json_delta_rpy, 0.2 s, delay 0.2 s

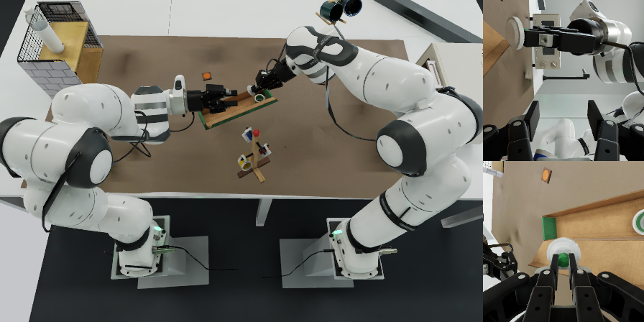R 489 -25 178, -7 72 -69, 24 -66 -72, 14. L 408 50 229, 8 -100 0, 0 0 100, 56. Camera -203 21 1079, 40 0 -92, 1 -100 0

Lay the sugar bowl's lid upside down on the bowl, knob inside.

{"right": {"position": {"x": -12.5, "y": 4.6, "z": 8.3}, "rotation": {"roll": 7.5, "pitch": 2.3, "yaw": -0.5}, "grip": 0.00}}
